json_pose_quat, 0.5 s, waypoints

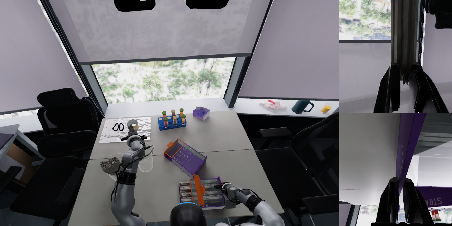R 257 -238 78, 46 1 -89, -2 100 0, 5. L 426 229 417, 89 31 -32, -33 95 1, 8. Camera -48 46 1020, 69 -1 -72, -4 -100 -3
{"right": {"position": [0.257, -0.238, 0.078], "rotation": [0.238, -0.010, 0.971, 0.004], "gripper": 0.005}, "left": {"position": [0.426, 0.229, 0.417], "rotation": [0.573, -0.133, 0.803, 0.098], "gripper": 0.008}}

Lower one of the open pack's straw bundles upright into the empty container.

{"right": {"position": [0.257, -0.241, 0.078], "rotation": [0.234, -0.010, 0.972, 0.003], "gripper": 0.000}, "left": {"position": [0.433, 0.241, 0.284], "rotation": [0.547, -0.142, 0.821, 0.082], "gripper": 0.000}}
